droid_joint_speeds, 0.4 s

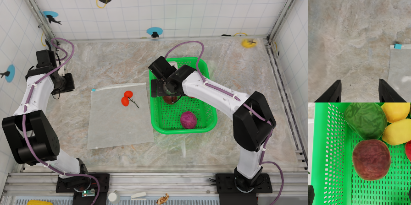R joints 45 106 87 -48 15 38, 342 -28 147, 47 9 -88, 8 -100 -6, 95. L joints 13 90 69 -43 0 1, 365 396 143, 44 11 -89, 23 -97 0, 34. Camera -177 -10 947, 50 4 -87, 1 -100 -4

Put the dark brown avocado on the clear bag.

[-0.16, 0.02, -0.12, 0.10, -0.17, -0.09, 0.00, 0.00, 0.00, 0.00, 0.00, 0.00, 0.00, 0.65]
